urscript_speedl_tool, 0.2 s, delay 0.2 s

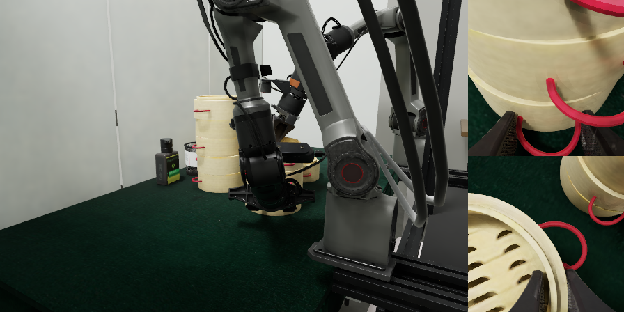R 93 146 819, -42 91 4, 1 -4 100, 14. L 80 257 684, 13 56 82, 99 -1 -15, 43. Camera 289, 0 22 98, 100 0 0

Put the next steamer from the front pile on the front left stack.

speedl(in_tool([-0.006, -0.007, -0.001, 0.03, 0.00, -0.01]), a=5) # right
rq_move(255) # right
speedl(in_tool([-0.011, 0.001, 0.000, 0.02, -0.07, 0.03]), a=5) # left
rq_move(255) # left
